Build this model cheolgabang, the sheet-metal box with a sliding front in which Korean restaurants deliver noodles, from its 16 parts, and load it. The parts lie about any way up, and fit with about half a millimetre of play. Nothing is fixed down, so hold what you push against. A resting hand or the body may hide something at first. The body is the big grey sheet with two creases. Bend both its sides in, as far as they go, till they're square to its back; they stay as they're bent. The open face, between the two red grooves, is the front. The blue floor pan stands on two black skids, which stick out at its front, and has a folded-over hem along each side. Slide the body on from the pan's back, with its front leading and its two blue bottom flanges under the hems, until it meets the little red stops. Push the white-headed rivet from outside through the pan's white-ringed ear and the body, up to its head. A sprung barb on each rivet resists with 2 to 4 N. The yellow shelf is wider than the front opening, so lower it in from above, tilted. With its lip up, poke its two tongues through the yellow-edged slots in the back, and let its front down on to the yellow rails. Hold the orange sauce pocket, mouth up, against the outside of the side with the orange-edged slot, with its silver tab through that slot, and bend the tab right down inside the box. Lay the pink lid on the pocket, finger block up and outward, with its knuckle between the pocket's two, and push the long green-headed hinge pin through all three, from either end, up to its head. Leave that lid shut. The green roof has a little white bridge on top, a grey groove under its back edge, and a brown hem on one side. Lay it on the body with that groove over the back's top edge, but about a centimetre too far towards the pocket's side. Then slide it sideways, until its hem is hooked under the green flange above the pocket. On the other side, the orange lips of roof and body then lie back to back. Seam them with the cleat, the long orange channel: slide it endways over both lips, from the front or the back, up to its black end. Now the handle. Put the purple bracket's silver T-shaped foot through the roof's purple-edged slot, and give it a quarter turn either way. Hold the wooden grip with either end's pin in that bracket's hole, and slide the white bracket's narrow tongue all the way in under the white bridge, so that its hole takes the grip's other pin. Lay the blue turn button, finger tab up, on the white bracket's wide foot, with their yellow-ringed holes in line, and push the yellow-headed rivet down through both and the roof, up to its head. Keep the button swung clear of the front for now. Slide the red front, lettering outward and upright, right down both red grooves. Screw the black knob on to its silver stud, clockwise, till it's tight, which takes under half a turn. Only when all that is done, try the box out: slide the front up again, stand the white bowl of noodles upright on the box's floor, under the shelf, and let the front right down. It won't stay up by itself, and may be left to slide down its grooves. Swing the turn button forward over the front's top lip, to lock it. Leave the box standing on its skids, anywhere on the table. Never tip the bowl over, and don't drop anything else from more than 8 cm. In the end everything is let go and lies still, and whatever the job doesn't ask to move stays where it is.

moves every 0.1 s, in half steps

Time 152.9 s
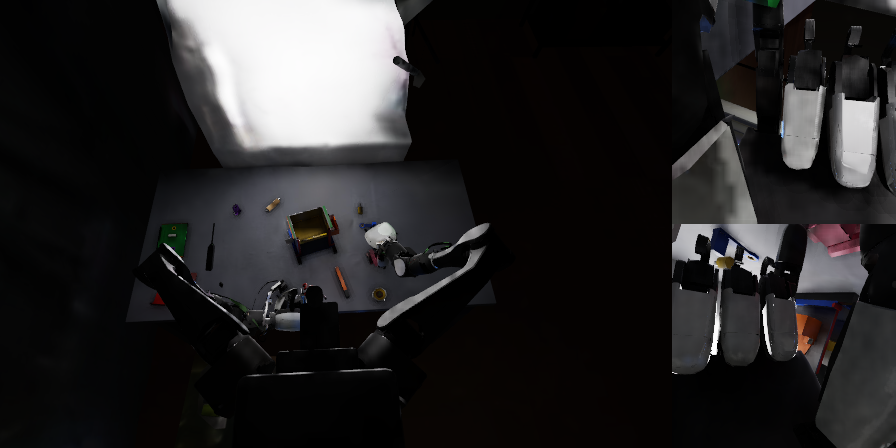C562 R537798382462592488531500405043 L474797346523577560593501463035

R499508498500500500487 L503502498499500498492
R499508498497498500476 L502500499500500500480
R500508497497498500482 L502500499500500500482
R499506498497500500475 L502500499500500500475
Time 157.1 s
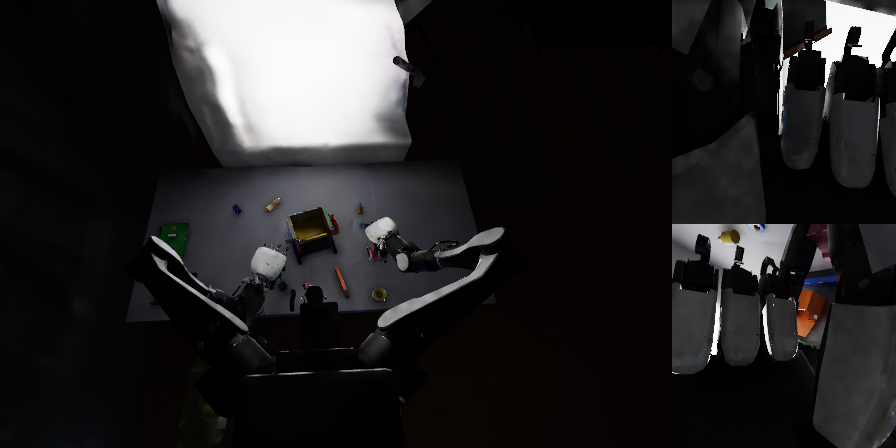C562 R536788381462592487531499405016 L455788366555581519524462589015

L479512521481472482490
L479514521479472483490
L480512520478472481490
L479512519478472481490
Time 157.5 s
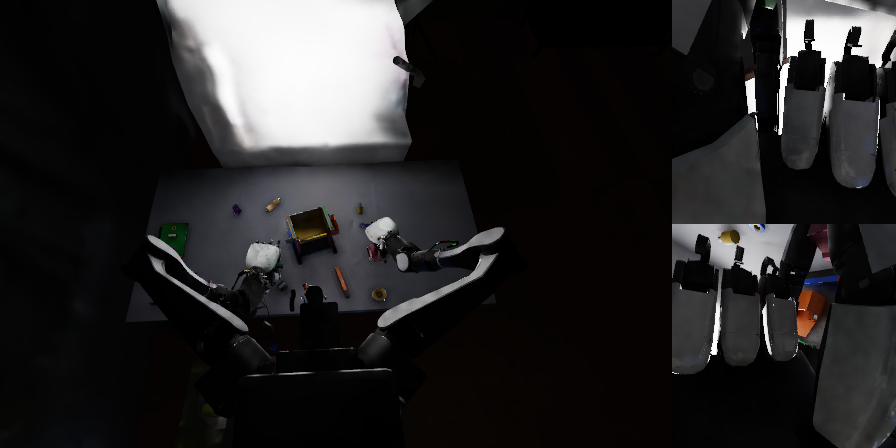C562 R536788381462592487531499405016 L453790369563575518502475597015

L477512520479470483490
L481510517481474485490
L485508517483478485490
L485506514486482488490
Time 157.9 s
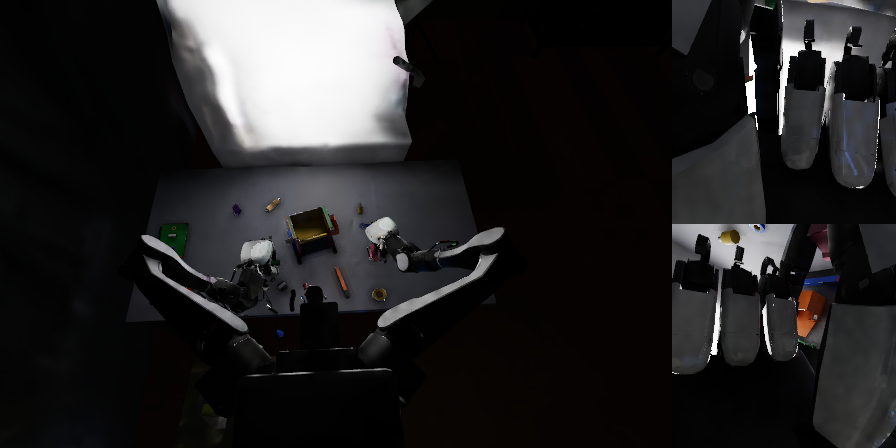C562 R536788381462592487531499405016 L450793372568571519484489598015

L485506514487482490490
L487506513489484488490
L488506511489484488490
L490506510491488492490
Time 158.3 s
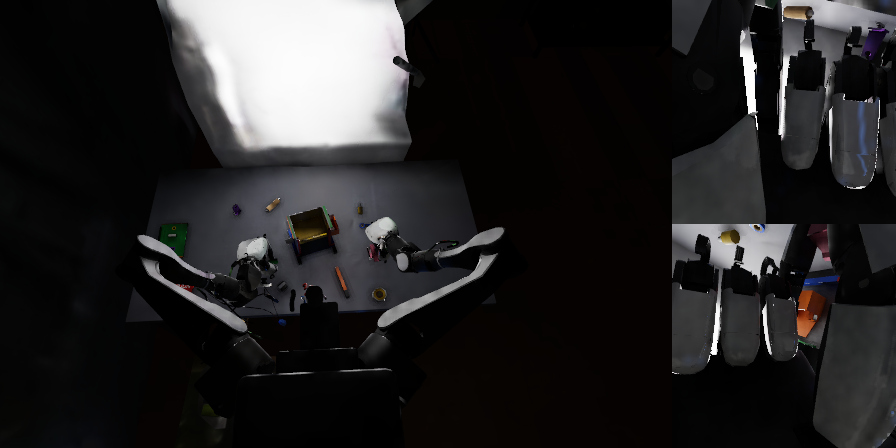C562 R536788381462592487531499405016 L448794374571567521473498596015

L493502508495492496490
L495500504
hold
hold
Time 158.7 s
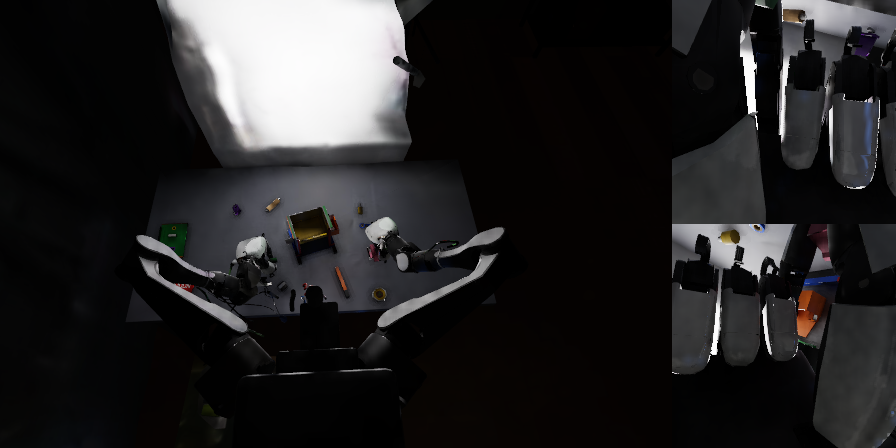C562 R536788381462592487531499405016 L448794374572566522471500596015

hold
R484478512 L500512497500502500490
R467456525502496503490 L502524496
R456448528506496508490 L502528493
R459448529506496505490 L505522494
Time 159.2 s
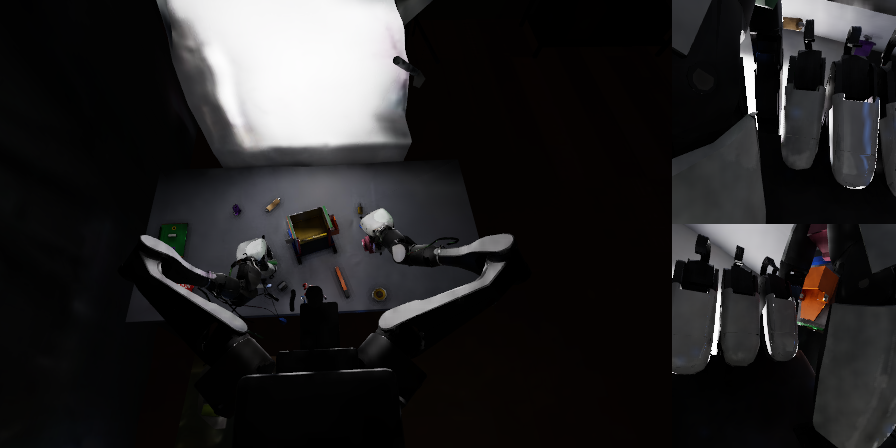C562 R532781386462592489533503406016 L447797374571567521472500596015

R457448526504496505490 L505516496
R455452524502498509490 L503512500
R449460529504498509490 L502508499499502498533
R444466535506496508490 L502504499499502498533
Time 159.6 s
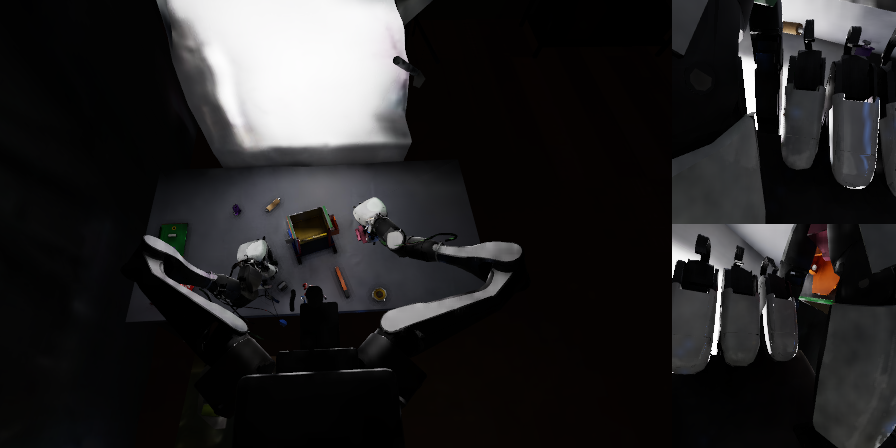C562 R525772392461592493535507407016 L447799374571567522472499596022

R440472533504494509490 L500502500500500500524
R438490537503494508490 L504502495497500500515
R436504544506494505490 L505500494496502498510
R439510542506494505490 L507498492496502498507
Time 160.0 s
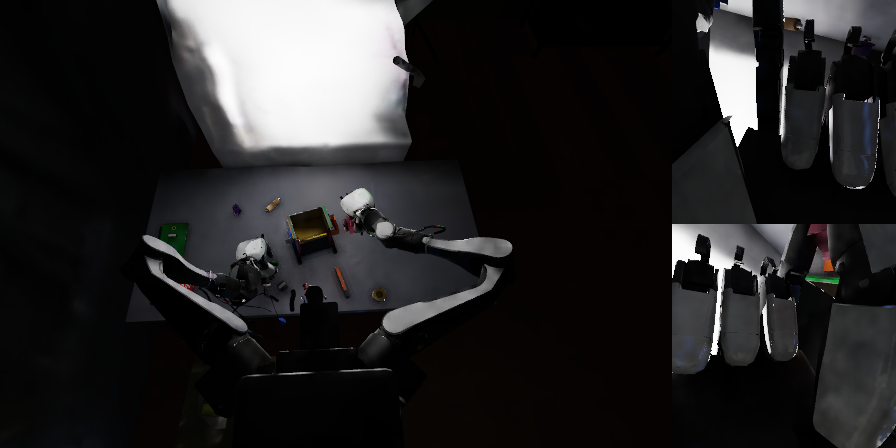C562 R514770400458590494538512408016 L447798375571566522472499596037

R440518540508492504490 L505480494499502498506
R440526543508492504490 L502462496500500500505
R446528541508494501490 L498456501
R466520521504496499490 L501444512501504502500
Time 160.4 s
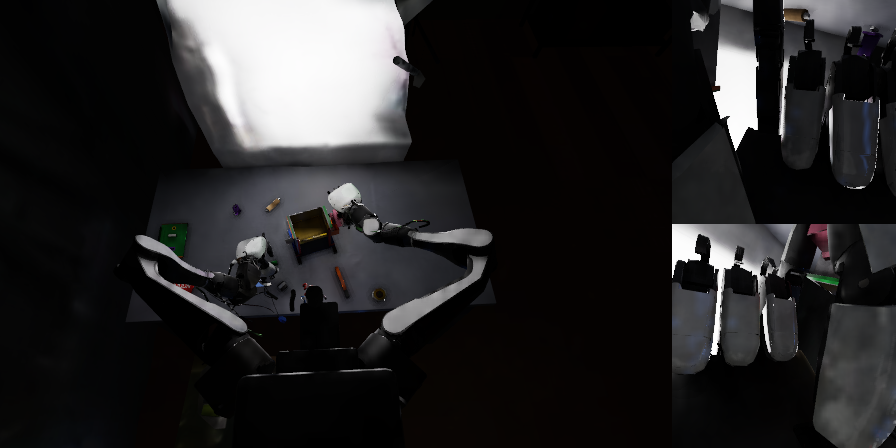C562 R505773407456590497540517410016 L448794374572566521472500596038

R485508507 L507434515501508502500
R496502501 L511432517502508499500
L511432522503510500466
L514432525501512502466
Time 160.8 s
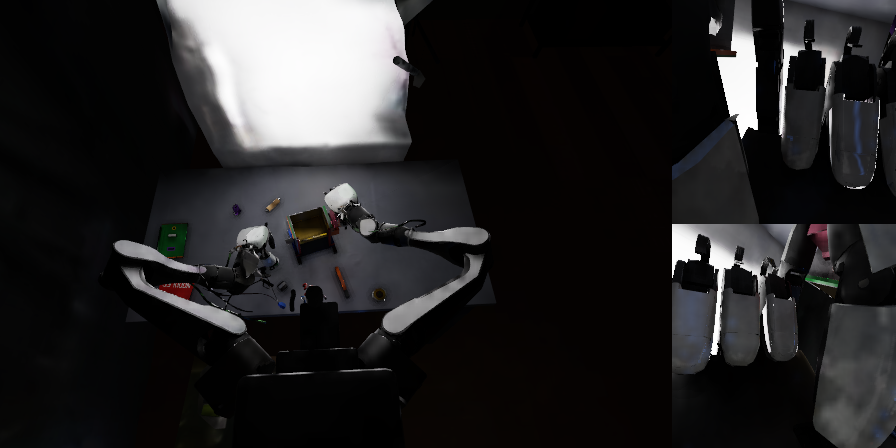C562 R502774407456590497542518411016 L451780377572568515481499598023

L517428529503514500478
L520432533502516499487
L522434536503516500495
L525436536502516499500
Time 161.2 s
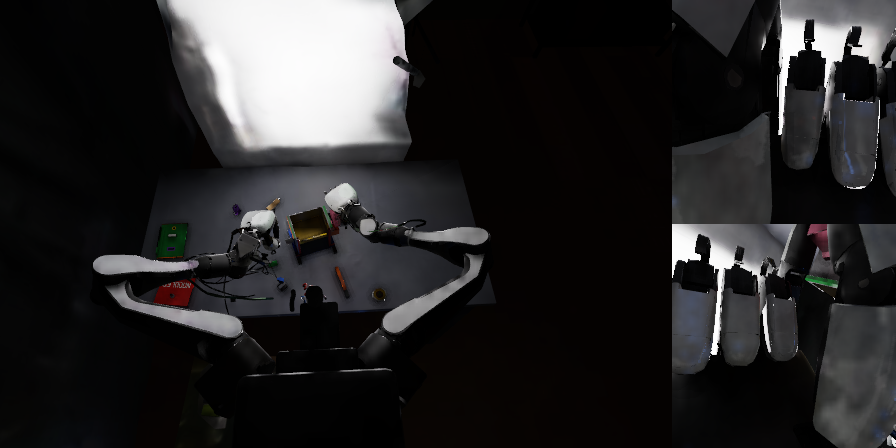C562 R503774407456590497541518411016 L456768383571570506494497600000

L536450543502522499500
L546466550502528499500
L542480538500524497500
L544496532500522497500
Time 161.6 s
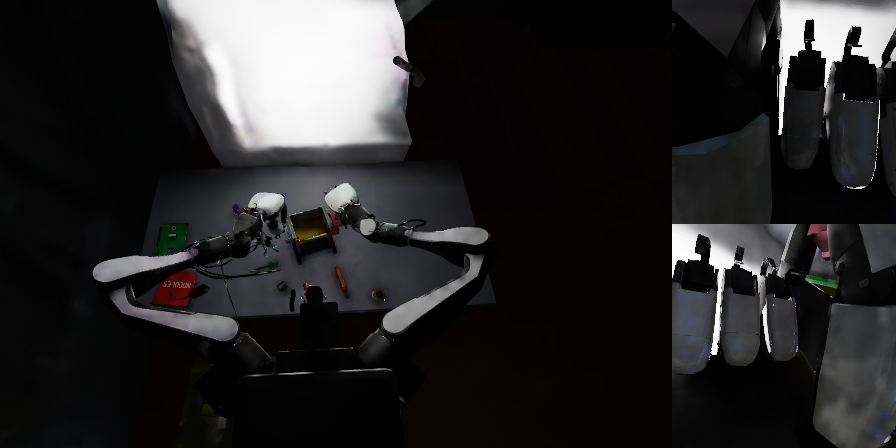C562 R503774407456590497542518411016 L461761392571570497509495599000

L536510531500520500500
L533514530500520500500
L522510519500512500500
L512514506
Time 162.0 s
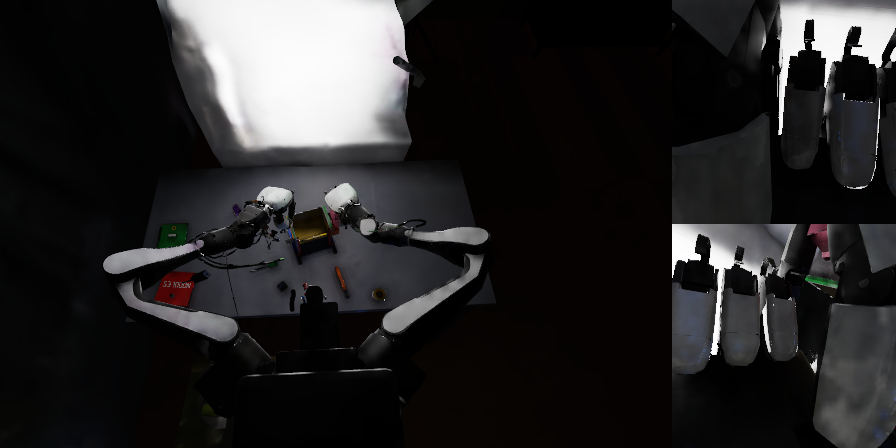C562 R503774407456590497542518411016 L466763396570571490519495598000

L506520501
L503522498
L500520500
L500512500
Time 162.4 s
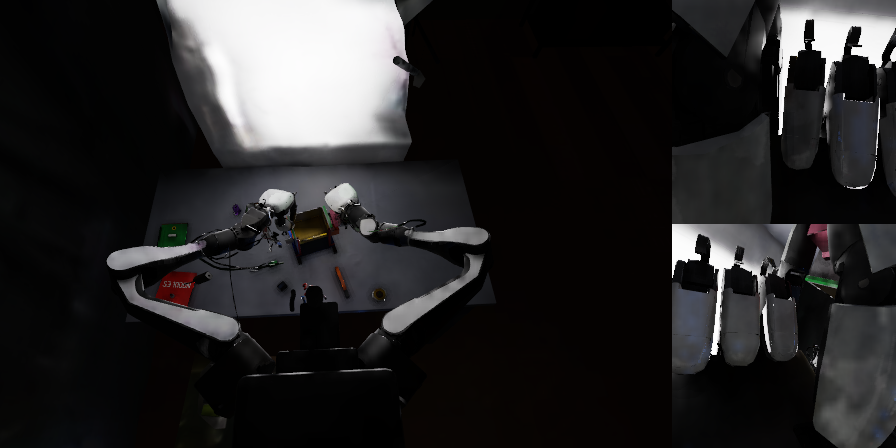C562 R503774407456590497542518411016 L466766396570571490520495598000

L500512497
L502512493
L503514490
L502510493
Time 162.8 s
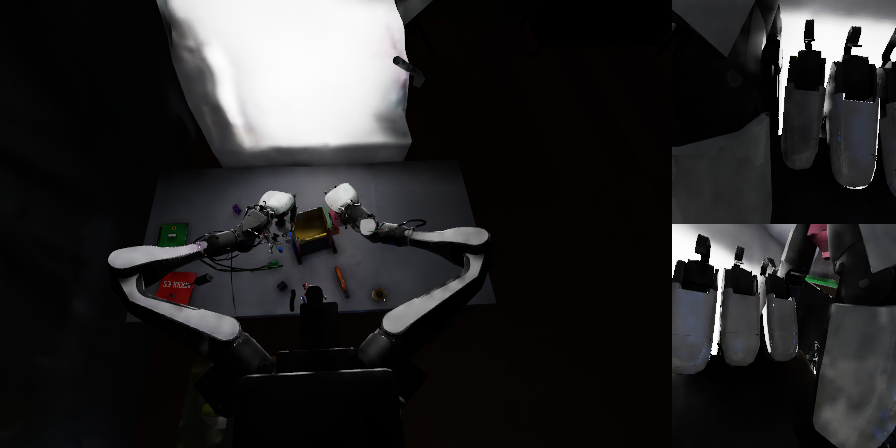C562 R503774407456590497542518411016 L466768396570570490520494598000

L501508494
L501508494
L501508494
L501508494
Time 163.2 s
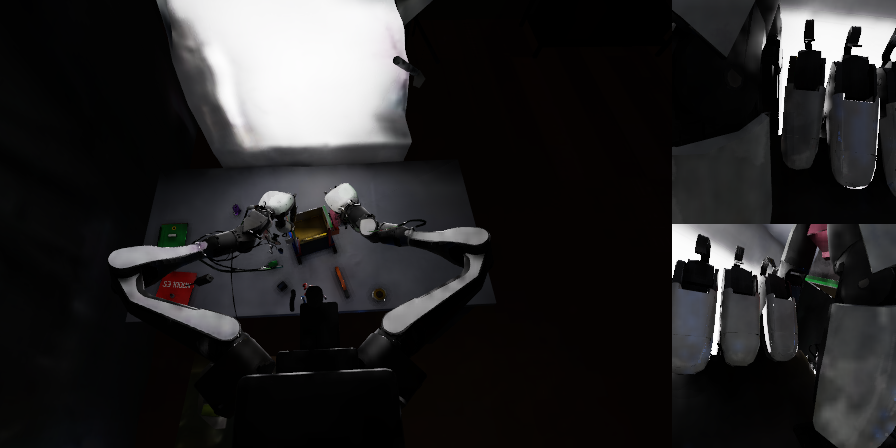C562 R503774407456590497542518411016 L466768396570571491519494598000

L501508494
L501506494
L501506494
L499506496
R504498502 L501508494
R510496503500500497490 L503510490497502500500
R508496504 L503510490
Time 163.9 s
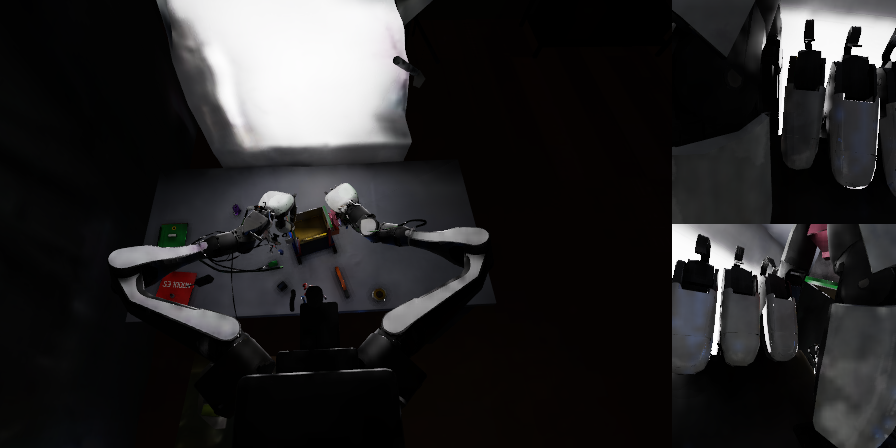C562 R504774408457590497542518411016 L466768396570570491519493598000

R504498502 L503510490
L503508490
L503510490
L501510492
L501510492
L501510492
L503510490
R499504498 L503510490
R496508498500498500490 L503508490
R496510498 L501508492
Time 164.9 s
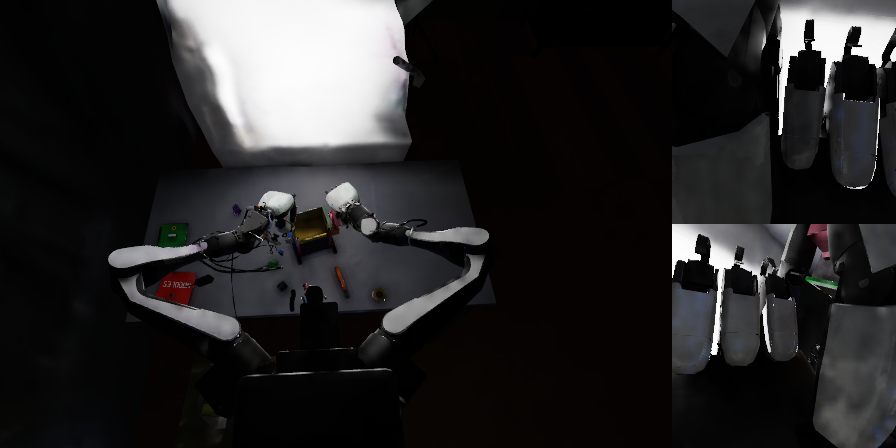C562 R504774408457590498542518411016 L466768396571570491519493598000

R497512500 L501510492
R495512496 L501510492
R492512496 L501510492
R496506495 L503510490
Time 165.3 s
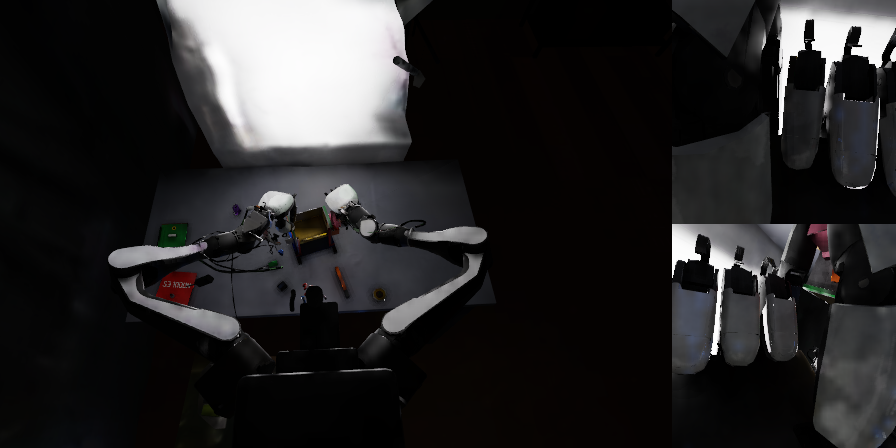C562 R503776407457590497542517411016 L466768396571570491519493598000

R501502494 L503508490
R502502493 L503510490
R501502492 L501510492
R498504494494498499490 L501510492
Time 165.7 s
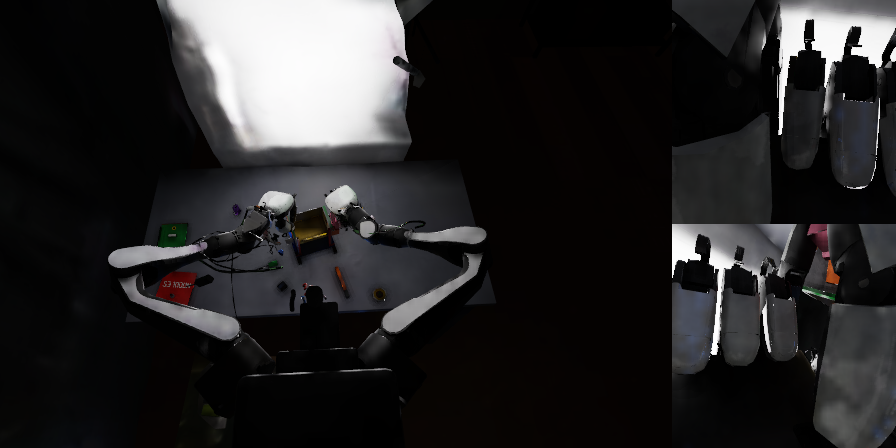C562 R503777407457590497543517411016 L466768396571570491519493598000

R496504498488498497490 L501508492
R493506498482498496490 L501508492
R493506498482500499490 L503510490
R489506498480500500490 L501510492
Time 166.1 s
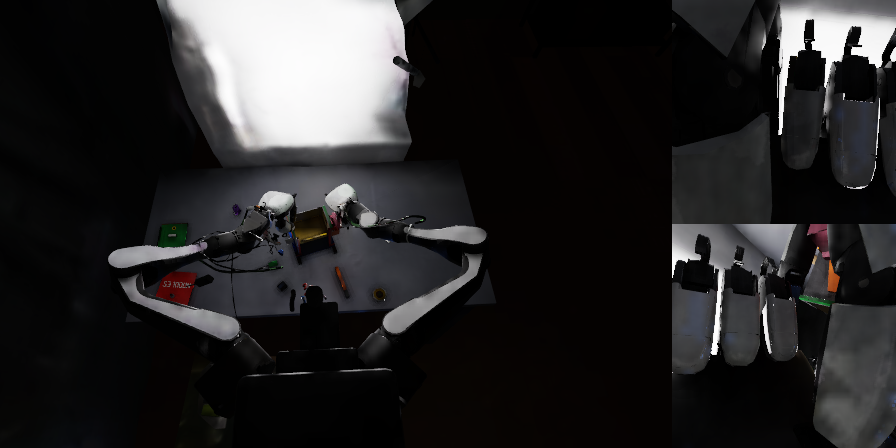C562 R505777407462592488544507410016 L466768396571570491519493598000

R489506498482500499490 L501510492
R488508497487502503490 L503510490
R490510497494502502490 L503510490
R496510498 L501508492
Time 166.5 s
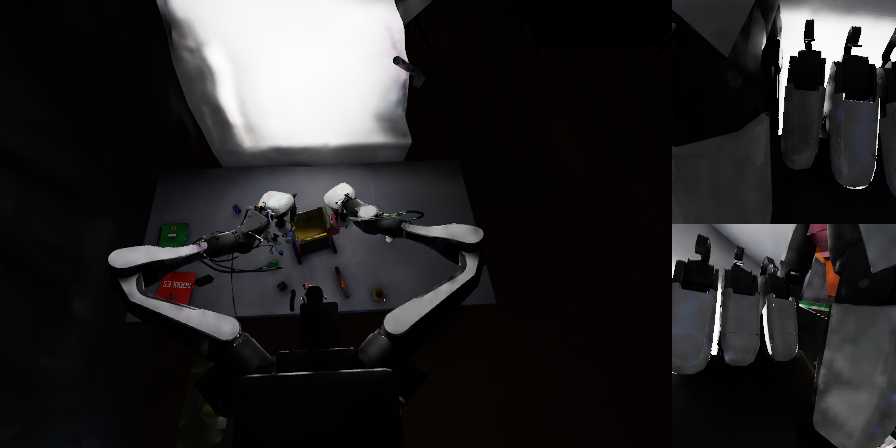C562 R503778407462591482543501410016 L466768396571570491519493598000

R497508500 L501510492
R497506500 L503510490
R497504500 L503510490
L501508492
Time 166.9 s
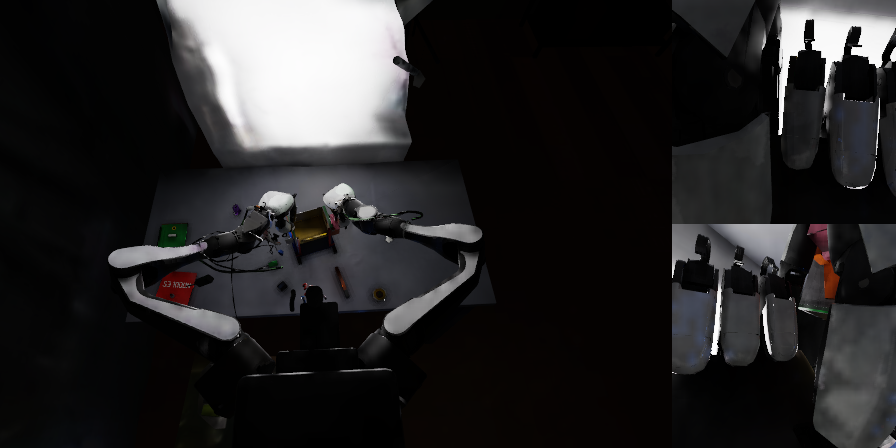C562 R503779407462591482543501410016 L466768396571570491519493598000

L501510492
L503510490
L501508492
L501510492
L501510492
R498502497 L503510490
R496502495 L503508490
R496502495498498501523 L503510490
R498502497498498501523 L501510492
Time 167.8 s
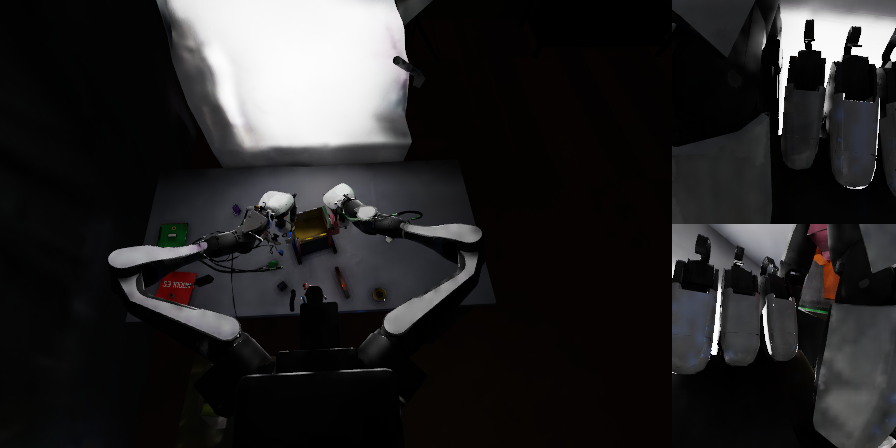C562 R503779407462591482543501410019 L466768396571570491519493598000

R498502497498500501518 L501510492
R499500498500500500512 L503510490
R499502496500500500509 L503510490
R499502496500500500507 L501508492
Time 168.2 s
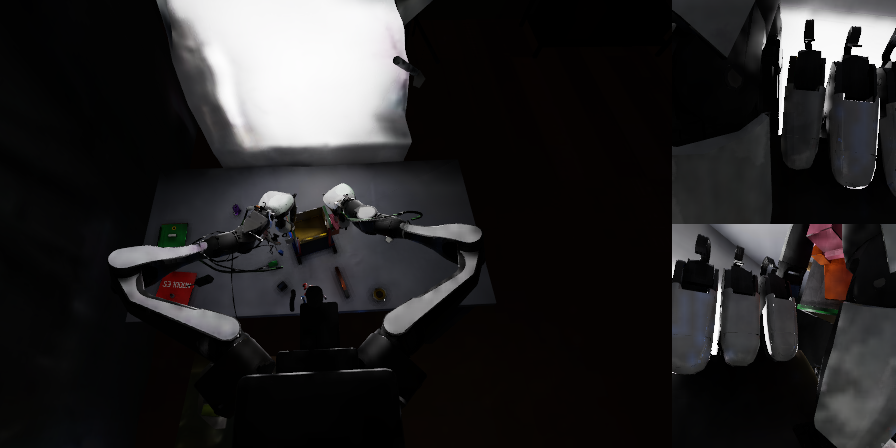C562 R503779407462591483543501410028 L466768396570570491519493598000

R500500497500500500505 L501508492
R499500498500500500505 L503510490
R499500498500500500505 L501510492
R500496500 L501510492
R501492502 L503510490
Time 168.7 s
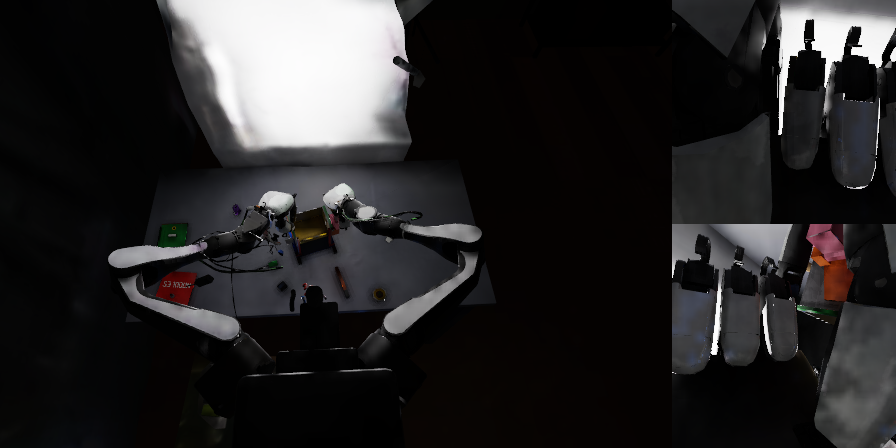C562 R503779407462591483543501410029 L466768396571570491519493598000

R501468502 L503508490
R500444500 L501508492
R482416493501502504509 L498478494498500501500
R475402487500506503509 L495446496500498500500
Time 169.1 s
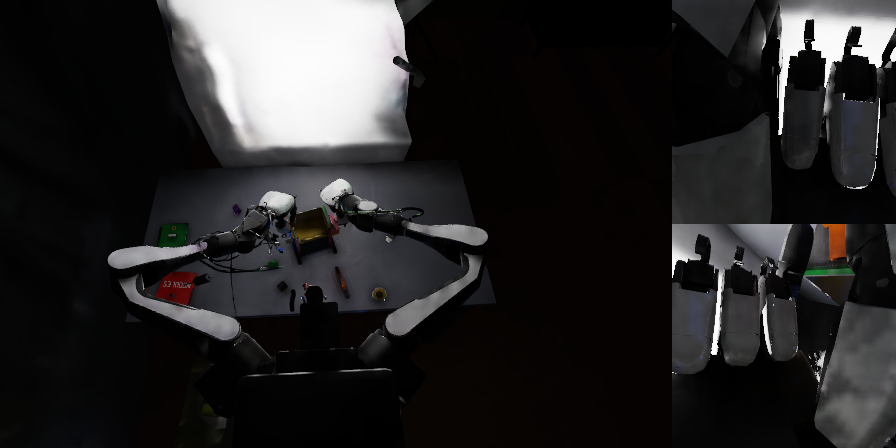C562 R501769406465592482545500411031 L466766395568572489521495598000

R455422474500506503508 L480444493499488498500
R442448464498506501507 L460456493500478500500
R444466462501504494506 L445472487495472504500
R457478473500500497505 L462480494498482501500
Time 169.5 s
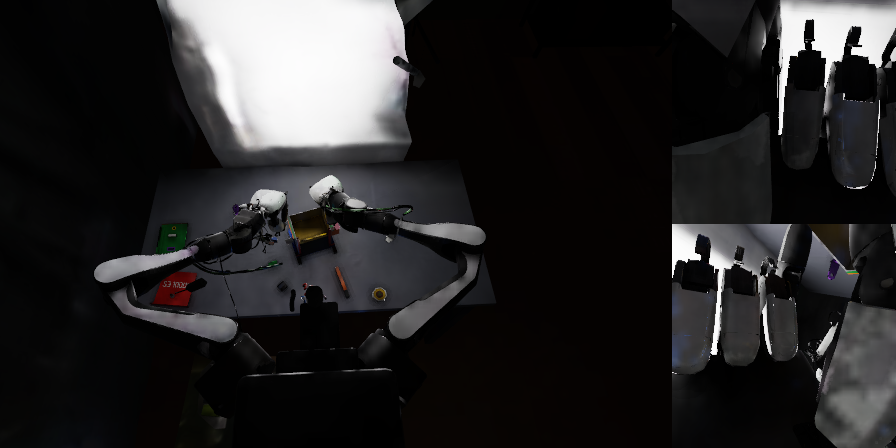C562 R492759400464592483542500409035 L460760393568573496510496599000

R453486475503500498500 L462486494500482503500
R447494470504504495500 L452490489499478506500
R439494466506504491500 L445488484498474507500
R426496459504500492500 L439488486499472508500
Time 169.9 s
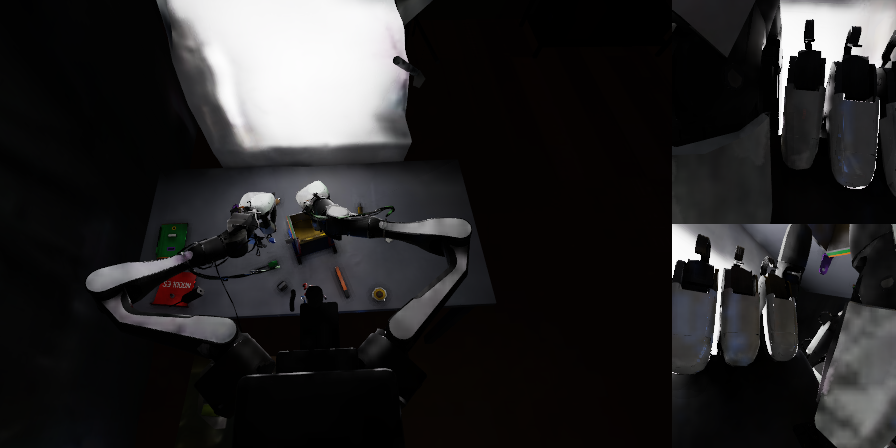C562 R484759395467593485539499408035 L453759390565576502498498600000

R424494460504500495500 L439488486498472507500
R430496461504502495500 L443490485498474507500
R431498462505502494500 L442488486498474507500
R431500462505502494500 L443490485498474507500
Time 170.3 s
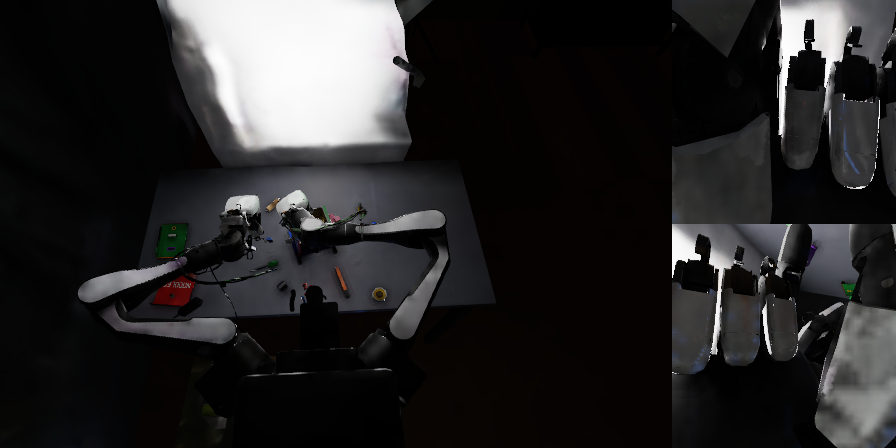C562 R469759386470595487538499407035 L441757387559580512480500598000

R428500462505502494500 L442490486498474507500
R435518464502502493500 L441490485499474508500
R439534466502502493500 L442488484499472508500
R446546468502502493500 L444490482498474507500
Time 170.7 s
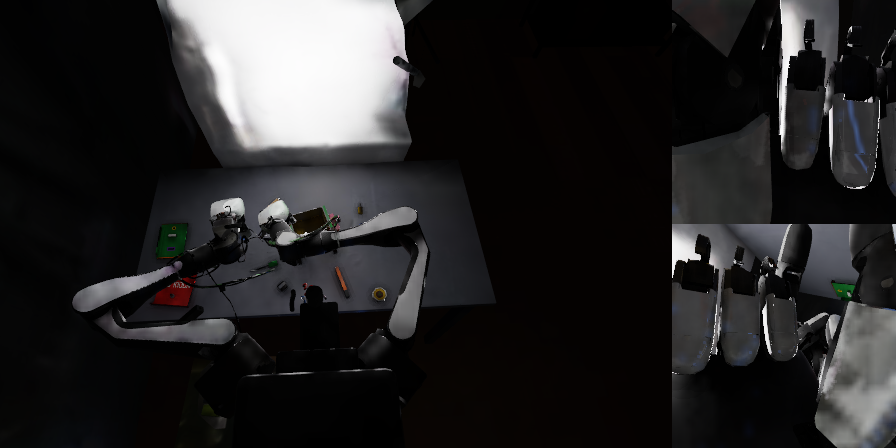C562 R458763379474596489537499407035 L430756383551584519464501593000

R459558476 L443490485498474507500
R468566484 L443490485498474507500
R478566491 L447490487498476507500
R488544497502502496500 L466492491501484504500
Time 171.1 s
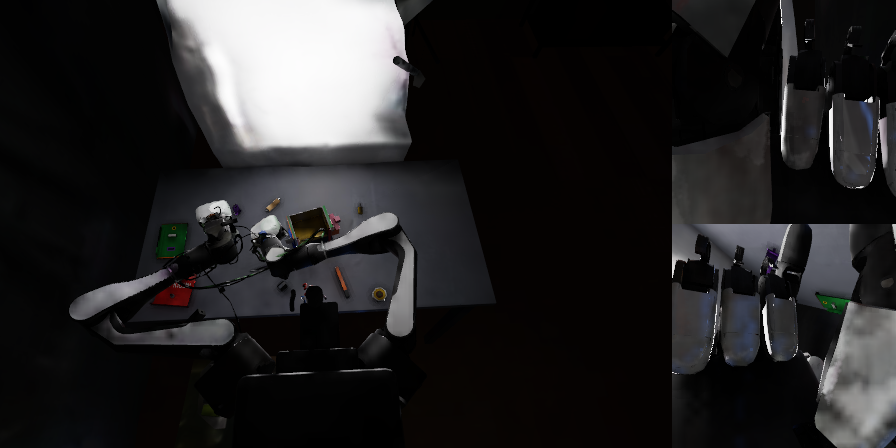C562 R452775375475596488537498407035 L420755380543587524450501587000

R491534502 L483494498501492502500
R488530501 L494496499
R491530504
R496530501
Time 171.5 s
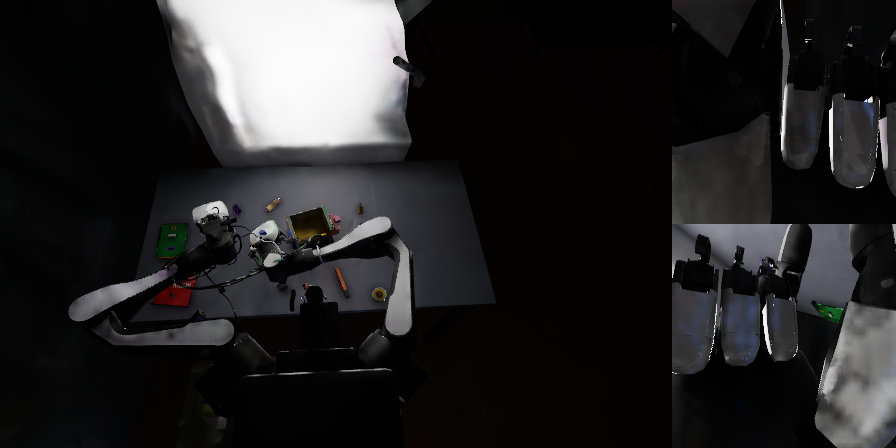C562 R451781374476596489536499407035 L419755380542587525448500585000

R494522502 L500496503
R495516504 L500496503
R496512505
R496512505
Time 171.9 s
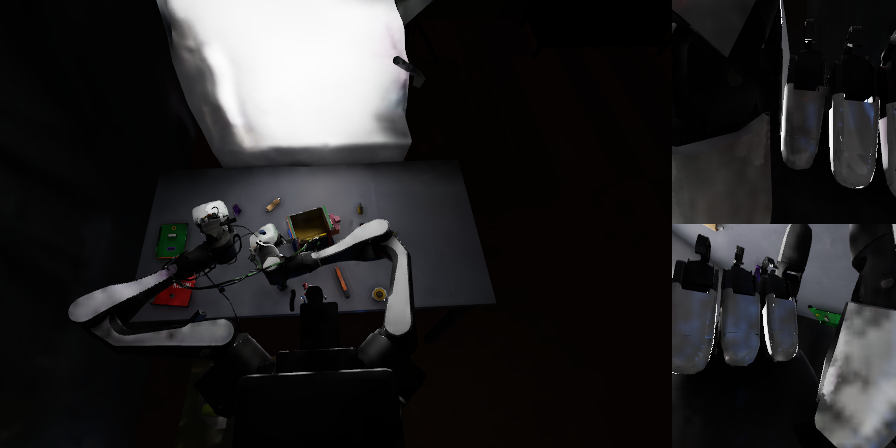C562 R450785374476597489536499407035 L419755380542587526448500585000

R496512505
R496514505
R498508504
R499502506
